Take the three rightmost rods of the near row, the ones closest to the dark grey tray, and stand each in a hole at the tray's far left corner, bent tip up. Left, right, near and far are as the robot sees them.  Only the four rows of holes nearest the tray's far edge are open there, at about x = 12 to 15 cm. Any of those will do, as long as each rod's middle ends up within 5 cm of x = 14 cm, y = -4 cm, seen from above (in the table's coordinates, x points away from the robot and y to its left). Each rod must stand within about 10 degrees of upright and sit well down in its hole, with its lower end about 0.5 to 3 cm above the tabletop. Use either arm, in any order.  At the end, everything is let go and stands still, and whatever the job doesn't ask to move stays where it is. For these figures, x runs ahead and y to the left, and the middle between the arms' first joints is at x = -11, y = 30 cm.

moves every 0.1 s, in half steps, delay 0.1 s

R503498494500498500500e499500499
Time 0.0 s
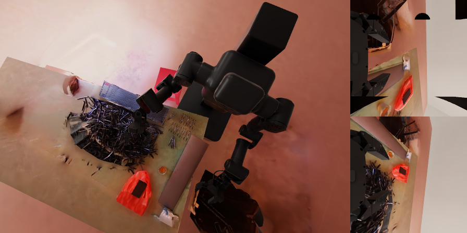C580 R436725239481556420402498522108e498721345 L539759149445554436423497564108e621725261

R515494479499492501500e497500494
R531488454496484504500e494500489
R550482432492476506500e489498483
R570478415490468507500e486498477
R591474405489460509500e481496470
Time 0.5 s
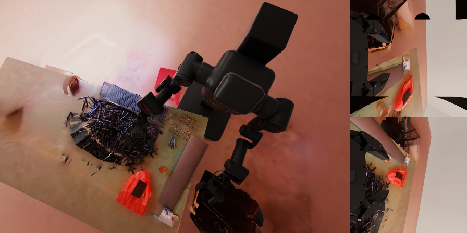C580 R442723231488553416401497512108e496721343 L539759149445554436423497564108e621725261

R612472397489454511500e477494466
R634472396489448511500e474492461
R655472400487442513500e473490456
R670476412487438516500e471488455
R683486431487434518500e469484455
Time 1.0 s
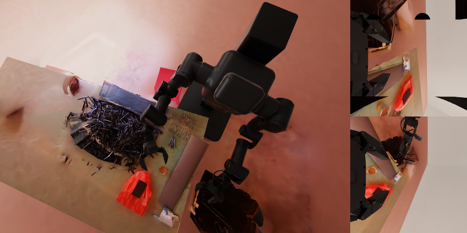C580 R476715204524543413407484466108e490719333 L539759149445554436423497564108e621725261

R693496452487430518500e469482455
R695512476492430520500e467480454
R691528503493428521500e467476454
R681544530495426523500e469474455
R663564554496428524500e469472458
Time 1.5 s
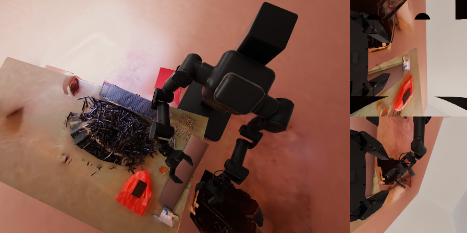C580 R520715196562543434443467425108e483715323 L539759149445554436423497564108e621725261

R639580575499428524500e469470461
R610594597502430524500e469468463
R576604611503432525500e467466468
R545612623504434527500e469466469
R511614626507438527500e469464472
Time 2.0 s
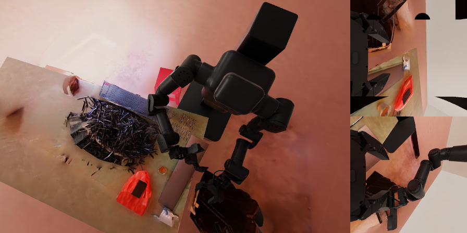C580 R554735218580557481507459409108e476707314 L539759149445554436423497564108e621725261

R480610629510442527500e470464476
R452606626512446525500e470464479
R430596622511450523500e472464483
R410586617511456523500e473466487
R399572608511460523500e474468489
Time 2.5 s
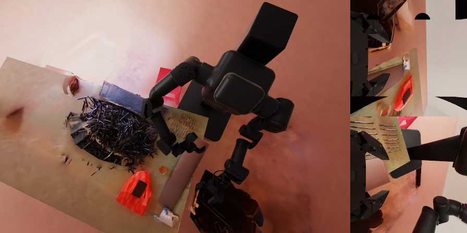C580 R546763253562573528563475426108e468698308 L539759149445554436423497564108e621725261

R393558600513462521500e477470489
R393546589513466518500e482472490
R396536577511472517500e482474493
R403526567510478513500e483476497
R414516556509482511500e486480497
